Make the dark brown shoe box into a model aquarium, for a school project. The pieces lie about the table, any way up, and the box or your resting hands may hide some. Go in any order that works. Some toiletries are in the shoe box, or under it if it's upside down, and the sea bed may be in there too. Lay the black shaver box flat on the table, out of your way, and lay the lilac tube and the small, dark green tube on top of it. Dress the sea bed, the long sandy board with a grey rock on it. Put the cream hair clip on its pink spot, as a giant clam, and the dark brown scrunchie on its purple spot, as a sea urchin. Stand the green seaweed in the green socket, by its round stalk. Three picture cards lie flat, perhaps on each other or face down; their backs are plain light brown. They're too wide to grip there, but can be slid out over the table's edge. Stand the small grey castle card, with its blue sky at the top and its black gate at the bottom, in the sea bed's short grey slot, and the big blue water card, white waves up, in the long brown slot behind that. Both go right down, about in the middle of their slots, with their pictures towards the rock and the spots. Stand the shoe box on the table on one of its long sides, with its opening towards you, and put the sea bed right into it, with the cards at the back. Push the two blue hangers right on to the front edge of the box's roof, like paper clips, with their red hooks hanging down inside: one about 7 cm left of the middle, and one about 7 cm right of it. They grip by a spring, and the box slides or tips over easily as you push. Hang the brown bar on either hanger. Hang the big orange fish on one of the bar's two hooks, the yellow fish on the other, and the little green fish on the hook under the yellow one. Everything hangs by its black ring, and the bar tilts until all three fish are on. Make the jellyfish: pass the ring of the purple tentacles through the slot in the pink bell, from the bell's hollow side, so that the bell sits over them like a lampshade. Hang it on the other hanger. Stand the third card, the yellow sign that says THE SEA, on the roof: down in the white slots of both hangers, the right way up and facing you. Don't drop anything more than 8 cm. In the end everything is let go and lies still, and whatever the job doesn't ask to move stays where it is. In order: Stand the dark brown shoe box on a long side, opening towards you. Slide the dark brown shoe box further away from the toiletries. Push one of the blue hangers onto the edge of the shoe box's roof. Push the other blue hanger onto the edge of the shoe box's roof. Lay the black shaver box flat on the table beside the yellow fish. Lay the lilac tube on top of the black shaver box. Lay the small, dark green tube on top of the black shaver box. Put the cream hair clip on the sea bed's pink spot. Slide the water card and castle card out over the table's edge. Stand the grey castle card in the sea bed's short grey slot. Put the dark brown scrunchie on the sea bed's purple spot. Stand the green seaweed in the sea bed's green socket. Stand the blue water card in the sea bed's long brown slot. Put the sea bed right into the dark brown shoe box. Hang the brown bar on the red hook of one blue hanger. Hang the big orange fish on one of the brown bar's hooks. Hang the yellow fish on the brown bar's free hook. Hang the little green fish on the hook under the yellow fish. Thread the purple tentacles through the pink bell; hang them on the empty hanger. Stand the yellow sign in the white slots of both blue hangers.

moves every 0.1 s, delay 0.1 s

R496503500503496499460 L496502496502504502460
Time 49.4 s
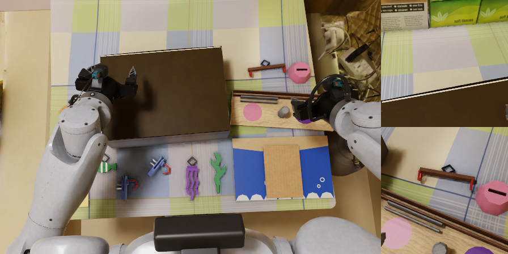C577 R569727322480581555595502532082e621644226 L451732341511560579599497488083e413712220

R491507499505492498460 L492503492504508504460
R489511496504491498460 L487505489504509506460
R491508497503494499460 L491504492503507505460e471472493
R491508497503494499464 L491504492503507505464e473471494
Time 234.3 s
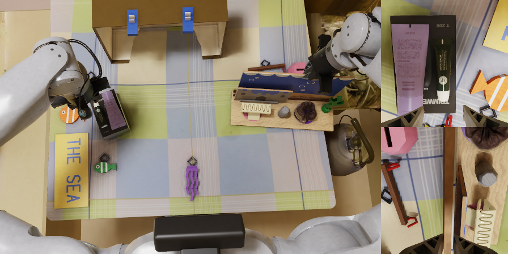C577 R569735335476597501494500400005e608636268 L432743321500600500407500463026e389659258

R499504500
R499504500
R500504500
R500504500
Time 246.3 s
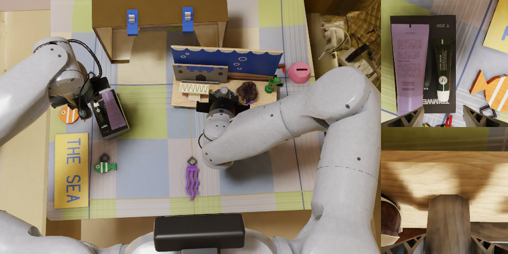C577 R518765336510567573401505509026e566667298 L432743321500600500407500463026e389659258

R438501492499500504490e453510504
R452500491499500503490e464507501
R471499494e478504500
R488500497e491502500
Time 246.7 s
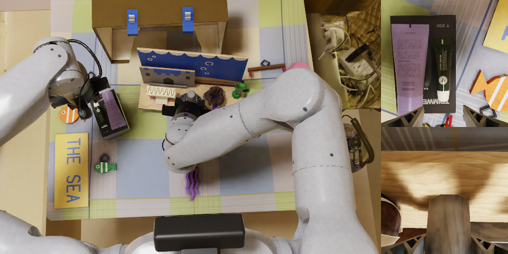C577 R497765333507569572400500510026e550670299 L432743321500600500407500463026e389659258

R497500499
hold
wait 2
R496501505
R493503510
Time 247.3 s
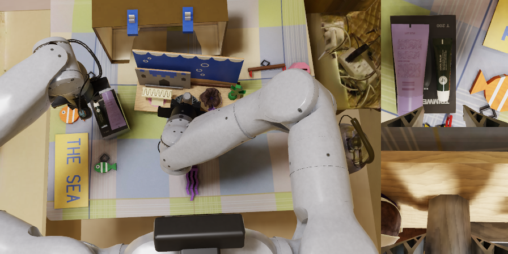C577 R495766332507569572400500510026e548671299 L432743321500600500407500463026e389659258

R491504512
R491505511
R491505511
R494503507499500500490
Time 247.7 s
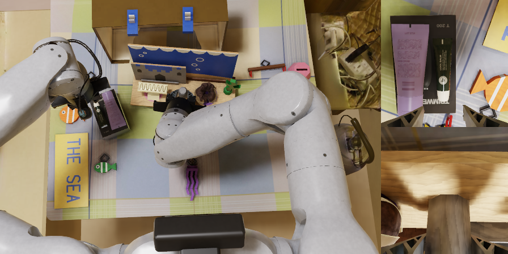C577 R492767337507568573400500510026e546673299 L432743321500600500407500463026e389659258

R494503507
R492504509
R491504511
R491504510
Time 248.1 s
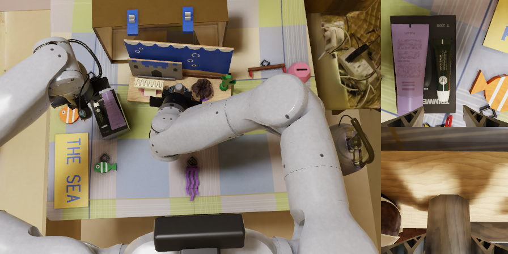C577 R489769340507569572400501510026e544675298 L432743321500600500407500463026e389659258

R491504511500501501490
R493503507
R494502507
R493503509
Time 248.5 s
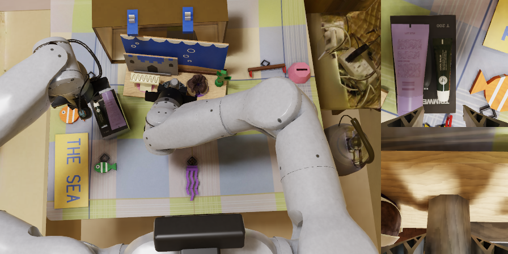C577 R486770344507569572401500510026e541677297 L432743321500600500407500463026e389659258

R491502512500499500490
R491502512
R491502512500499500490
R494502507
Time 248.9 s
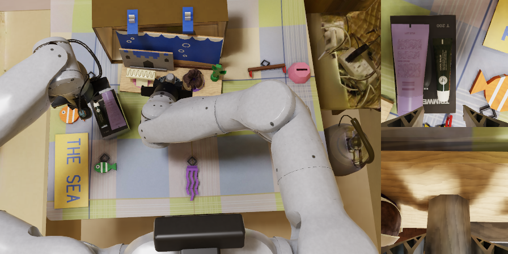C577 R482771349507569572400500509026e538678296 L432743321500600500407500463026e389659258

R496501508500498500490
R496501511499496500490
R497500515500496500490
R498499516500497500490
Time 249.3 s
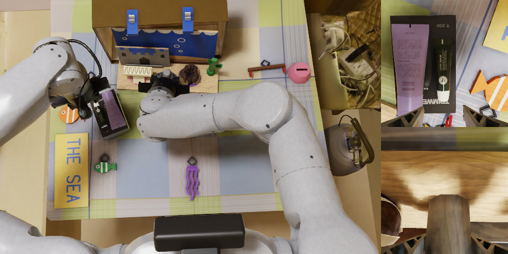C577 R480772352503570572400500505026e537679296 L432743321500600500407500463026e389659258

R498499516500497500490
R498499510
R499499510501498500490
R499500512
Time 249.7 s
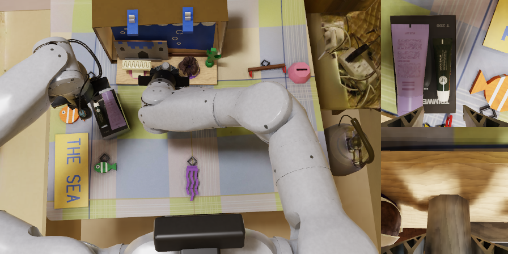C577 R479772357500570572400500501026e537679296 L432743321500600500407500463026e389659258

R500500515500497500490
R500500515500497500490
R501499515500498500490
R501499515
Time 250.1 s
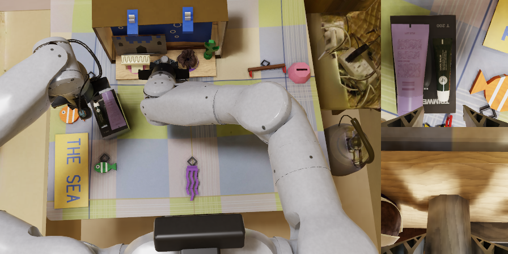C577 R478772363497570572400500497026e537679295 L432743321500600500407500463026e389659258

R500500513
R500500512
R499500510
R499499509
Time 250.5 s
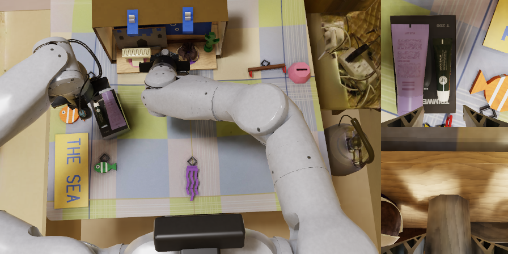C577 R478772368497570572400500496026e535679295 L432743321500600500407500463026e389659258

R499499508
R500500507
R499500506
R499500506
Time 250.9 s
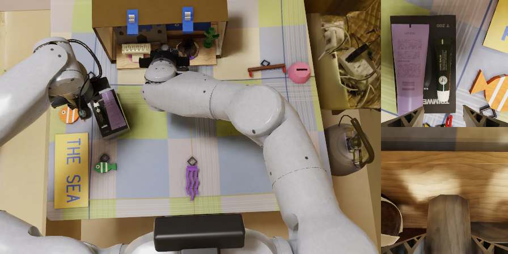C577 R478772371497570572400500496026e534680294 L432743321500600500407500463026e389659258

R499500506
R500500505
R499500505
R499500505
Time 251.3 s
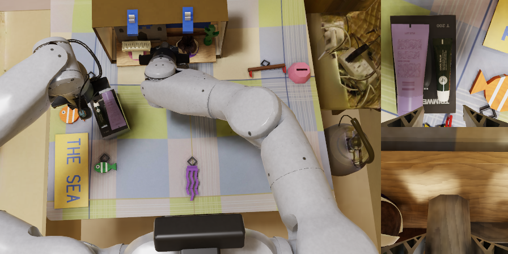C577 R478772374497570572400500496026e533681294 L432743321500600500407500463026e389659258

R499500504
R500500503
R500500504
R500500504
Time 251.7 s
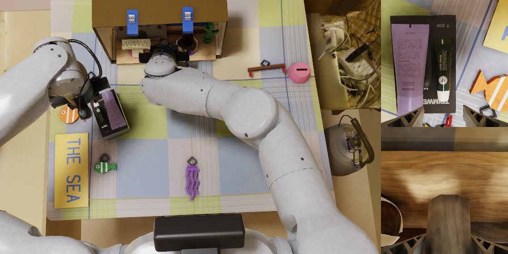C577 R478772375497570572400500496026e531681293 L432743321500600500407500463026e389659258

R499500504
R499500503
R499501503
R499502503
